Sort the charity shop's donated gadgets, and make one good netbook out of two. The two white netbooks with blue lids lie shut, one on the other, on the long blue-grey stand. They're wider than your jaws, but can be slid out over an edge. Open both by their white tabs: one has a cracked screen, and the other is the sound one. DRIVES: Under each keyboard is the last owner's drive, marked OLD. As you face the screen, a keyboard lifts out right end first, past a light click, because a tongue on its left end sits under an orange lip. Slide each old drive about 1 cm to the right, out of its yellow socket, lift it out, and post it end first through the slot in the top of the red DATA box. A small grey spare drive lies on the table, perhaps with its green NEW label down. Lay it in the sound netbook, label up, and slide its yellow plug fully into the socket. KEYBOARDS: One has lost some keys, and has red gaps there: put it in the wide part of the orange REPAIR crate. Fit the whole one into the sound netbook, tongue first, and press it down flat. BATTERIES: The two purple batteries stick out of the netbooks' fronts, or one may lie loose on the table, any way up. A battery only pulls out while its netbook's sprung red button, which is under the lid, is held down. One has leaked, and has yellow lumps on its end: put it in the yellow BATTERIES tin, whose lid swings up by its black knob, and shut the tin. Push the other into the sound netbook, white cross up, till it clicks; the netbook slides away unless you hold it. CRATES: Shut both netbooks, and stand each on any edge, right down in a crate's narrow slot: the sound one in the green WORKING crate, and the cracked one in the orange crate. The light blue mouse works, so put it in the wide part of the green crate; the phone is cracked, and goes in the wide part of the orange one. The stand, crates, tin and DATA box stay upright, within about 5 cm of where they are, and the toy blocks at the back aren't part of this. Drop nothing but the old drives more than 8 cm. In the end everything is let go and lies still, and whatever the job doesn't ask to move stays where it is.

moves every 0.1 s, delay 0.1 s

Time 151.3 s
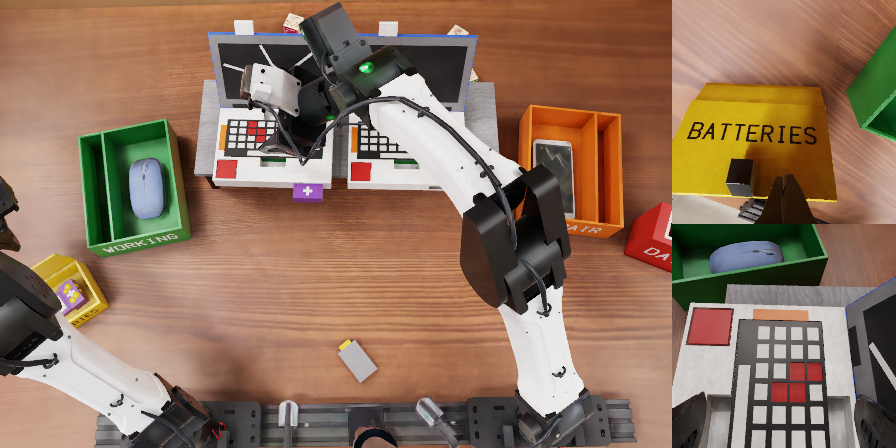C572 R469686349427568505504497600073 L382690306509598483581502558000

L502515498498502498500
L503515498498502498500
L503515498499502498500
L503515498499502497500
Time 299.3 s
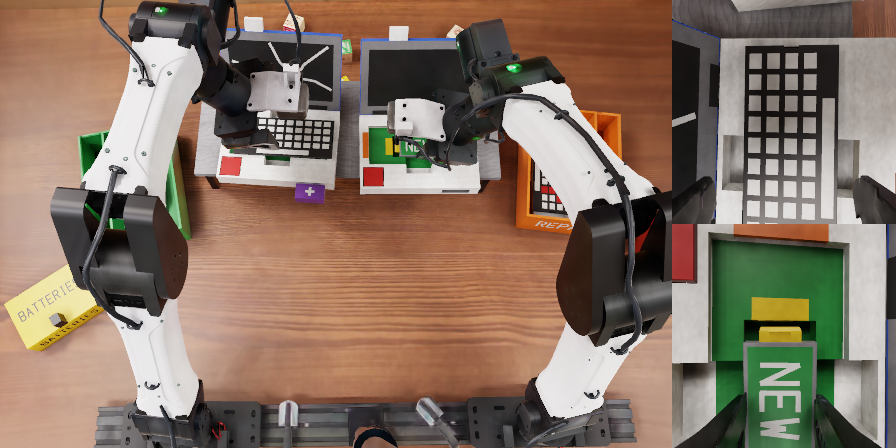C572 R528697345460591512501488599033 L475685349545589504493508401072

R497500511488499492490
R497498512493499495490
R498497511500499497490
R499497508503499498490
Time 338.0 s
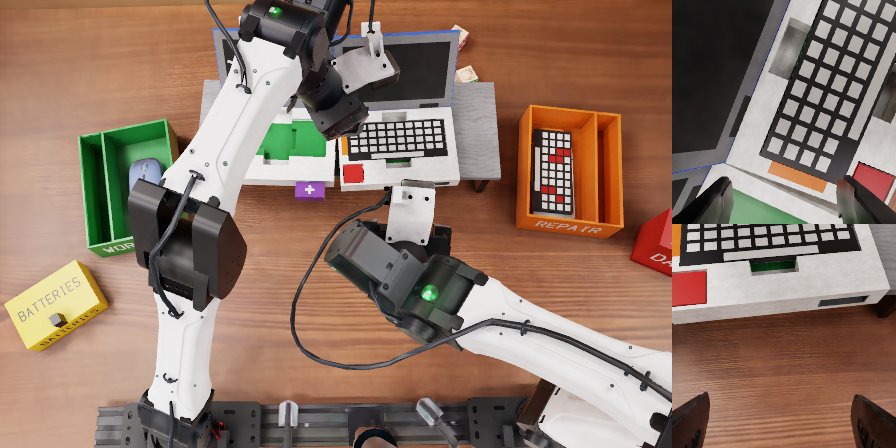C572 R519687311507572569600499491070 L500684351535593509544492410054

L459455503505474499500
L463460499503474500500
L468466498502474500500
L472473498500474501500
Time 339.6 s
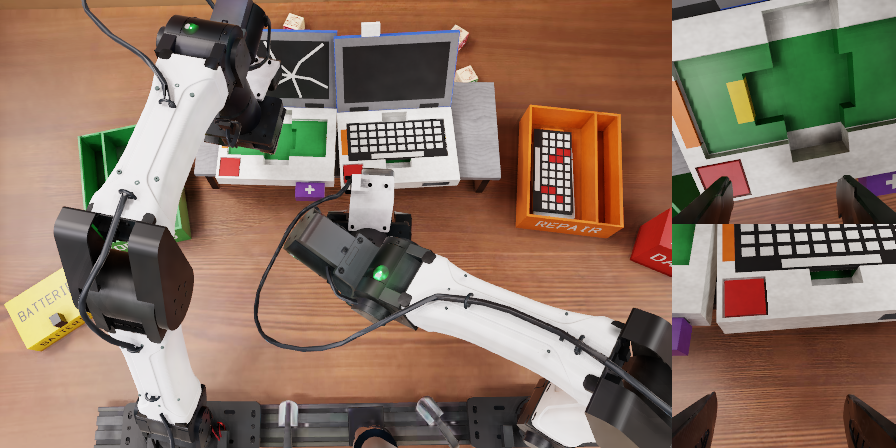C572 R506689316506573568600497494063 L467687340507600506597494477054

R472501513 L486493489506491499500
R476501512 L491484498507494499500
R479500511502501501500 L496479506509496498500
R480501510 L498477509510497498500
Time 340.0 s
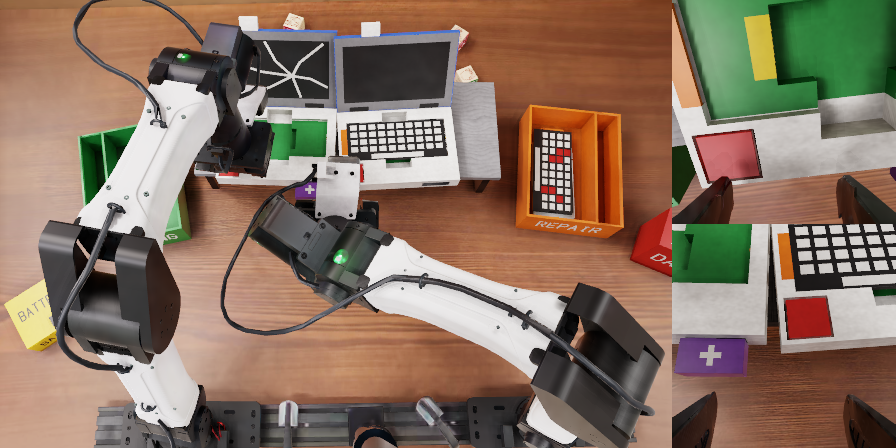C572 R496689320504572569600498496063 L463692334505600504599495484054

R484501508 L498476509509497498500
R487501507 L498476508509498498500
R491501506501501499500 L499476509509498498500
R492501505 L499479508508498498500
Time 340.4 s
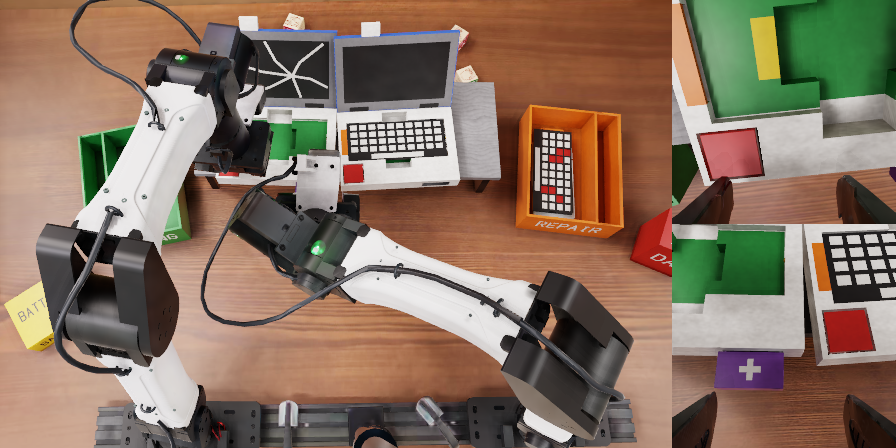C572 R490690322503572569600499496063 L463690335506600506599495485054

R493501505 L500486507506499499500
R493502505 L500492506503500499500
R493502505 L501495505
R495502504 L501497503
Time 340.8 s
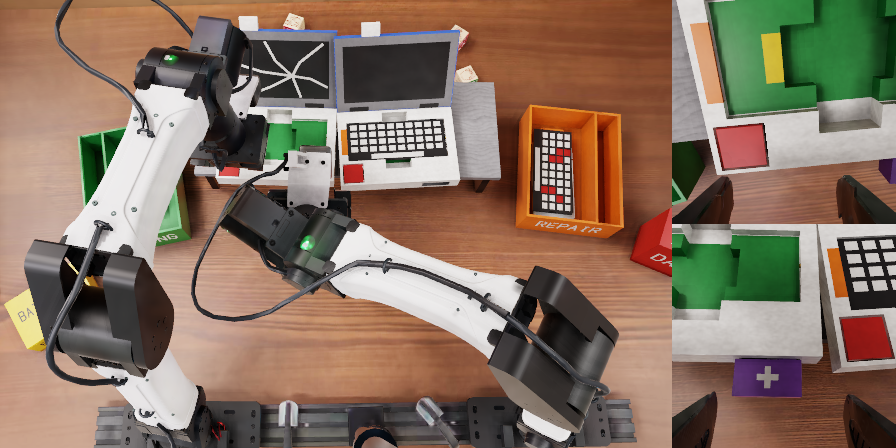C572 R488690324503572569600499496063 L462686336507599512599495486054

R498502502
R500501502
hold
R500501502
hold
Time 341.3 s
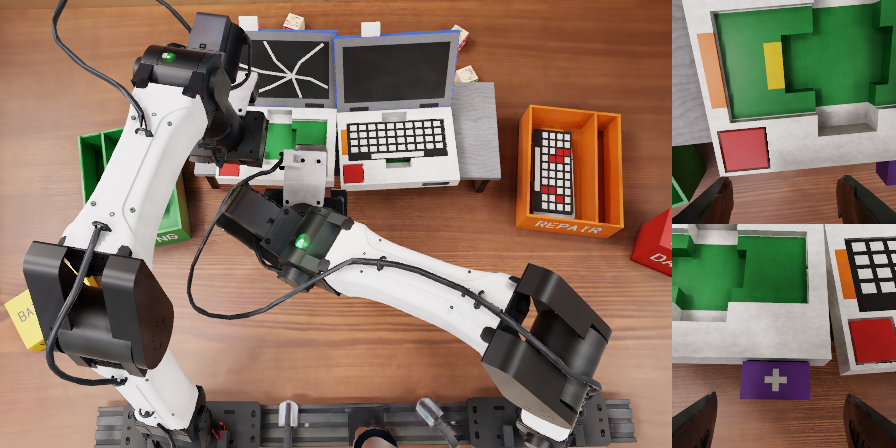C572 R487690324503572569600499497063 L462686337507599513599495486054

hold
hold
hold
hold
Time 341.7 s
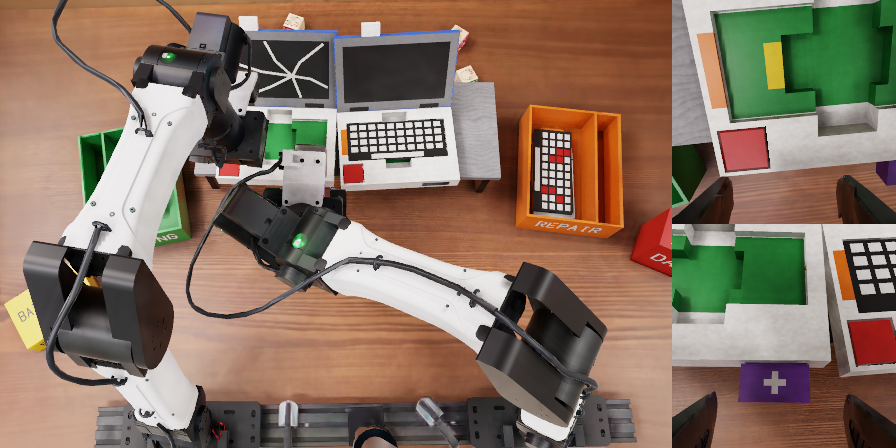C572 R487690324505572569600498495063 L462686337507599513599495486054

hold
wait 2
R500506502500499501500 L500509501498500501500
R499512505 L501517502497500501500
R499519507 L501524502495500502500
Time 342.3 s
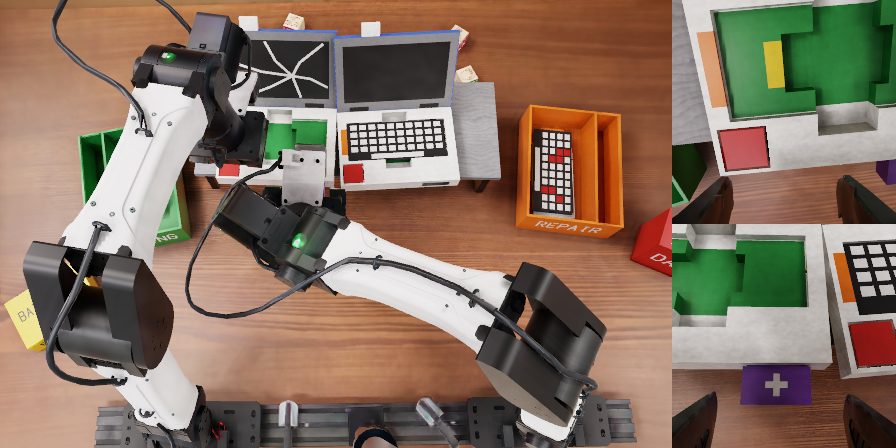C572 R486690325504571570600500495063 L462686337507599512599495486054

R504525506 L501528502495500502500
R507524503498499497500 L501524501495500502500
R508523503498498497500 L501520498495500502500
R508521504498498497500 L500519496495500502500
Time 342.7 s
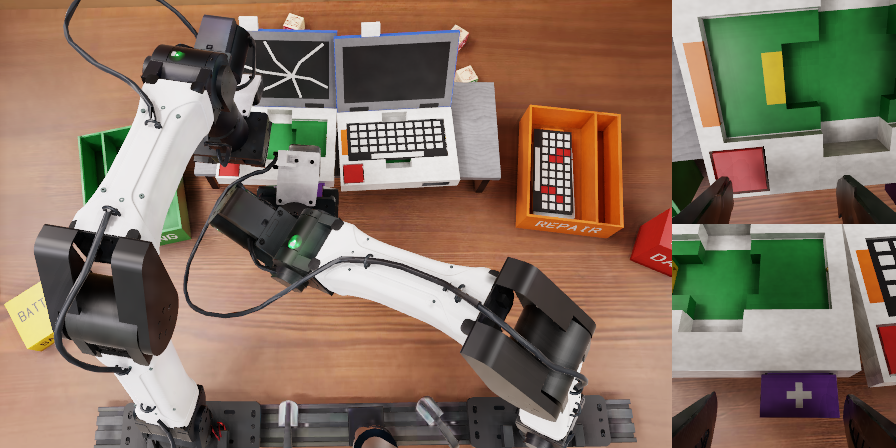C572 R483693327501570572600503495063 L462690338506599510599495486054

R509521504497499497500 L500517495496500502500
R510521504497499497500 L500517495496500501500
R510518503497499497500 L500519494495500502500
R511517502496499496500 L500522492494500502500
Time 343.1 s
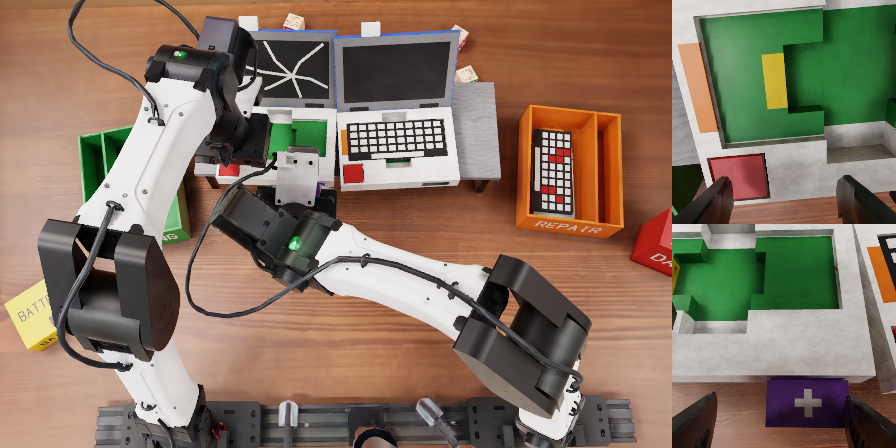C572 R482695328500569573600504496063 L462692338506599509599496486054

R512517501496499496500 L500523492493500502500
R511517501496499496500 L500520493494500502500
R512517501496499496500 L500517493495500501500
R512517501496499496500 L500514494496500501500
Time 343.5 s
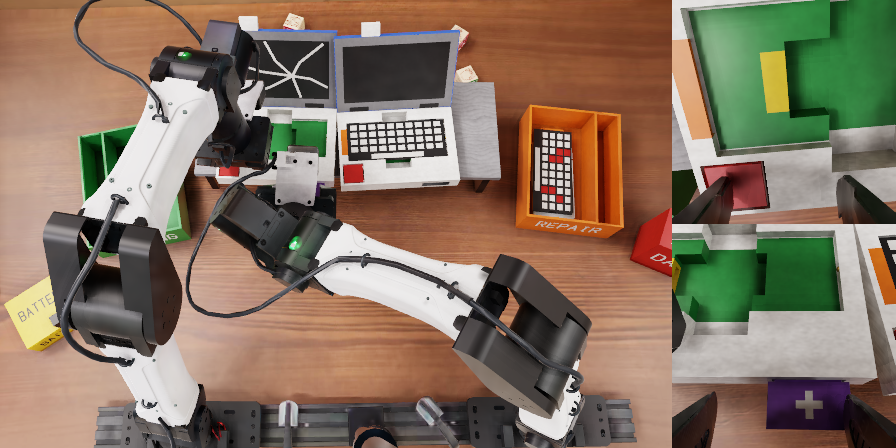C572 R482695328500569573600503496063 L462694338505600506599496486054

R511517500496500497500 L500513493496500501500
R510516499496500498500 L500513493496500501500
R509515498496500498500 L500513494496500501500
R509515498495500498500 L500512494496500501500
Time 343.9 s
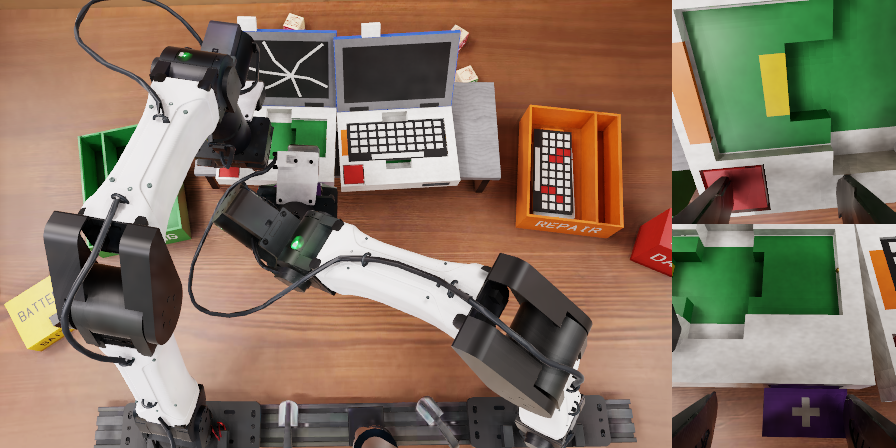C572 R483695328500568573600502497063 L462694338505600506599496486054

R509515498495500498500 L500511494496500501500
R509515498495500498500 L500510495497499501500
R509515498495500498500 L499509496497499501500
R509514498495501498500 L499509495497500501500
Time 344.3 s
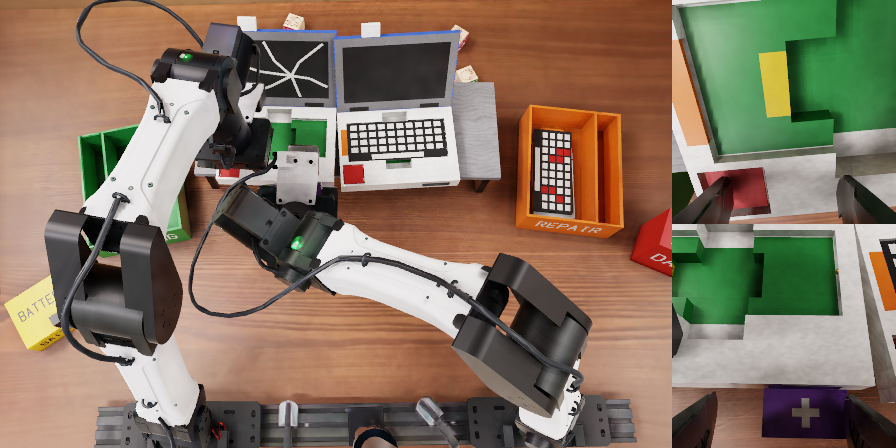C572 R483695329500568573600502497063 L462695338505600505599496486054

R511516499497501498500 L499509495497500501500
R512517501499501498500 L499509495497500501500
R513517500 L499509496497499501500
R512517498496500497500 L499509495497499501500
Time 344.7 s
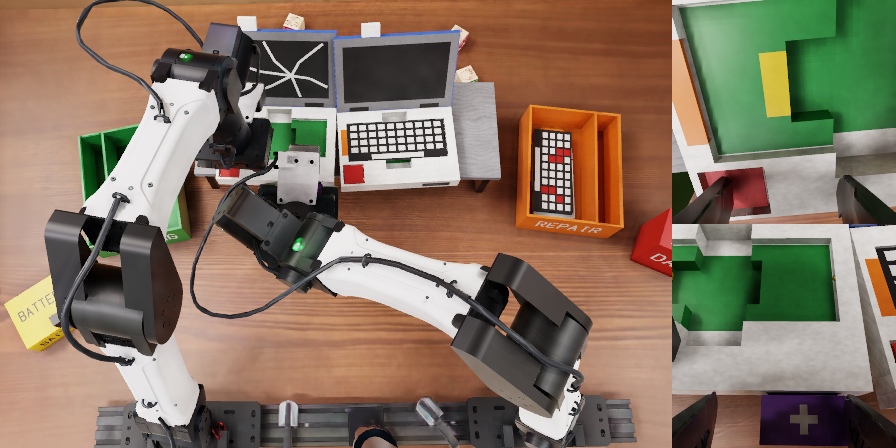C572 R483695329501566576600502497063 L462695338505600506599496486054

R511517497495500497500 L499509495497500501500
R511517497495500497500 L499509495497500501500
R511517497495500498500 L499509495497499501500
R511517496494500498500 L499509495497499501500
R511517496494500498500 L499509495497500501500
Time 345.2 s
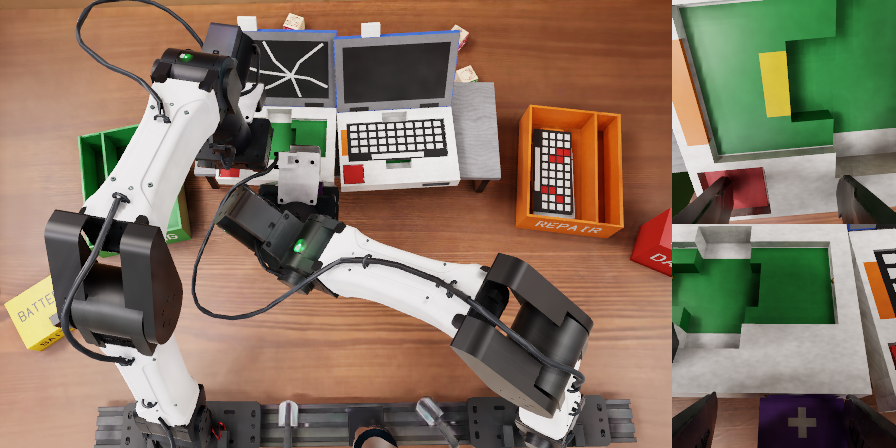C572 R483695330501565576600502497063 L462695338505600506599496486054

R511517496494501498500 L499509495497500501500
R511505495494500498500 L499509495497499501500
R511493493494500498500 L499509495497499501500
R510493494494500499500 L499509495497500501500
R500486499499501504500 L499509495497500501500
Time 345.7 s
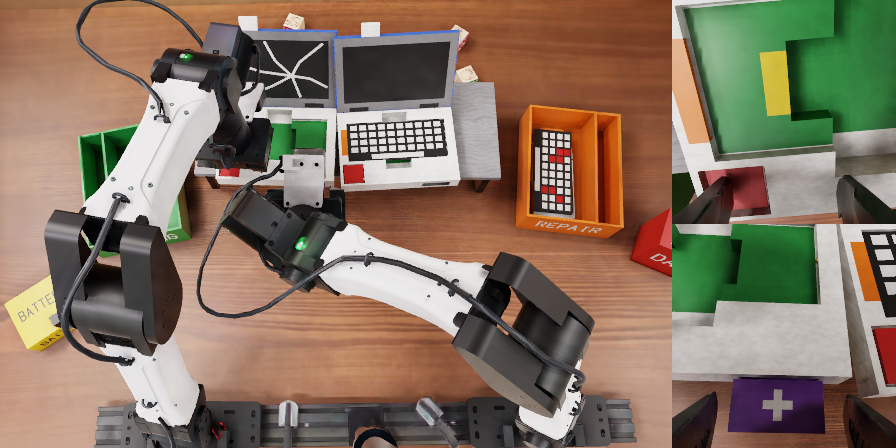C572 R487698328505569572600496498062 L462695338505600506599496487054

R496483501501501506500 L499509495497500501500
R496482502502501506500 L499509495497500501500
R496481503502501506500 L499509495497500501500
R496481503502501506500 L499509495497500501500
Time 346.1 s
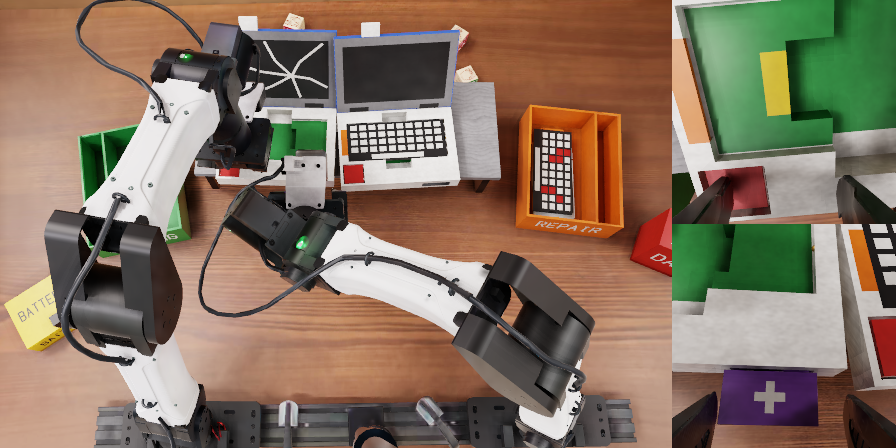C572 R487699327505571570600495498062 L462695338505600506599496487054

R497482503503501505500 L499509495497500501500
R497483503503501505500 L499509495497500501500
R497487502502501503500 L499509495497500501500
R498493502 L499509495497500501500
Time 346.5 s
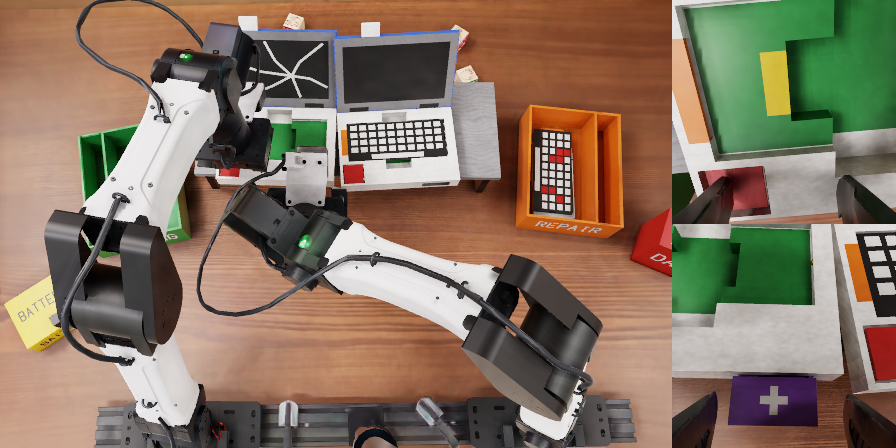C572 R487695327503570571600499497062 L462695338505600506599496487054

L499509495497500501500
R501502500 L499509495497500501500
R502502500 L499509495497500501500
R502502500 L499509495497500501500
R502502500 L499509495497500501500
R501502500 L499509495497500501500
R501502500 L499509495497500501500
R501502500 L499509495497500501500
R501502500 L499509495497500501500
R501502500 L499509495497500501500
R501502500 L499509495497499501500
R501502500 L499509495497500501500
R501502500 L499509495497500501500
L499509495497500501500
L499509495497500501500
L499509495497500501500
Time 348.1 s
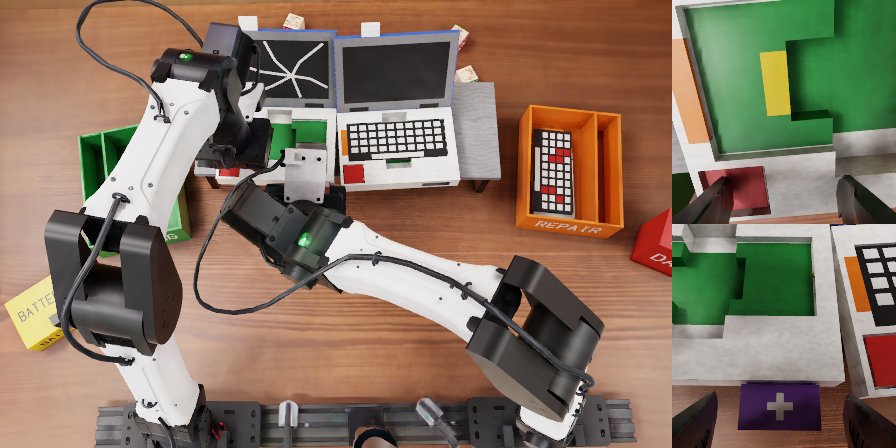C572 R486694328502569572600500496062 L462695338505600506599496487054

L499509495497500501500
R501506500 L499509495497500501500
R501509500499500498500 L499509495497500501500
R502512500 L499509495497500501500
R502514501499500497500 L499509495497500501500
R502518501498500496500 L499509495497500501500
R502520501498500495500 L499509495497500501500
R501519500498500496500 L499509495497500501500
R500514500 L499509495497500501500
R500510500 L499509495497500501500
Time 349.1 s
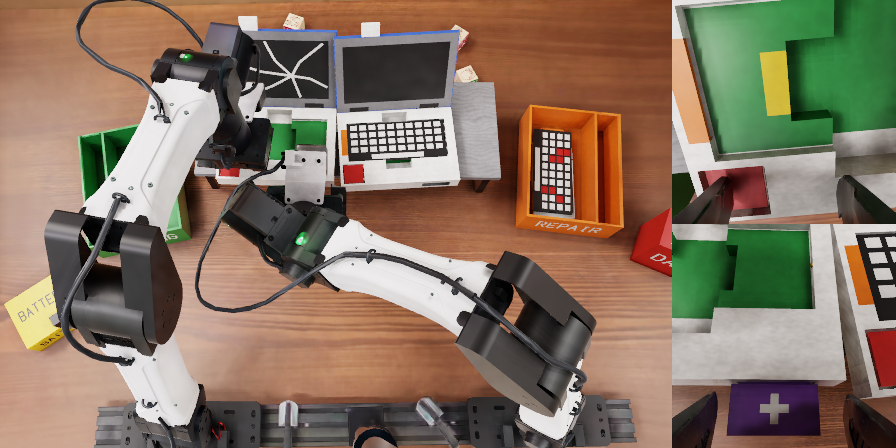C572 R487696328505570571600498496062 L462695338505600506599496487054

R500509500 L499509495497500501500
R500509500 L499509495497500501500
R500509500 L499509495497500501500
R500508500 L499509495497500501500
